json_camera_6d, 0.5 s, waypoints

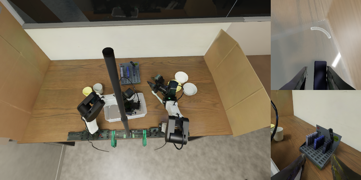R 108 -71 920, -73 -54 41, 66 -70 26, 39. L -11 174 1028, 48 57 67, -18 81 -56, 31. Camera 1007, 0 -48 -88
{"right": {"position": [0.108, -0.071, 0.920], "rotation": [-0.148, -0.465, -0.873, 0.663, -0.702, 0.261], "gripper": 0.039}, "left": {"position": [-0.011, 0.174, 1.028], "rotation": [0.860, -0.144, -0.489, -0.181, 0.811, -0.556], "gripper": 0.031}}

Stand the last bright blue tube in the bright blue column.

{"right": {"position": [0.108, -0.071, 0.920], "rotation": [-0.148, -0.466, -0.872, 0.663, -0.702, 0.262], "gripper": 0.039}, "left": {"position": [-0.013, 0.179, 1.030], "rotation": [0.865, -0.145, -0.480, -0.180, 0.804, -0.567], "gripper": 0.014}}
